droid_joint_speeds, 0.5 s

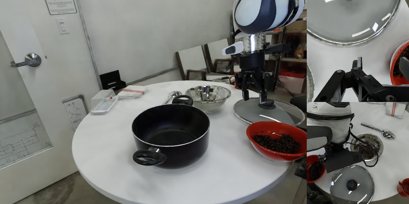R joints -10 20 -4 -144 7 153 -85, 386 -92 109, -19 9 -98, -89 41 21, 62. Camera 234 529 400, 66 -62 -42, -72 -69 -12

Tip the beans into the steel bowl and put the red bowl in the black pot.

[0.06, 0.04, 0.10, 0.11, -0.02, -0.19, -0.04, 0.30]
